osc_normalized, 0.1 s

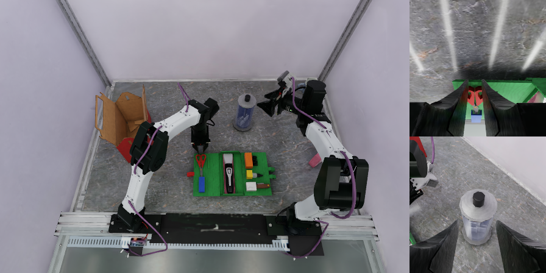R 426 -197 243, 60 78 -18, 79 -62 -2, 50. L 310 55 39, -2 1 -100, 4 -100 -1, 17. Camera -153 -5 970, 50 4 -87, 2 -100 -4

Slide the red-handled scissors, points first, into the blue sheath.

[0.000, 0.000, 0.000, 0.000, 0.000, 0.000, -0.16, -0.022, 0.001, 0.000, 0.000, 0.000, 0.000, 0.63]
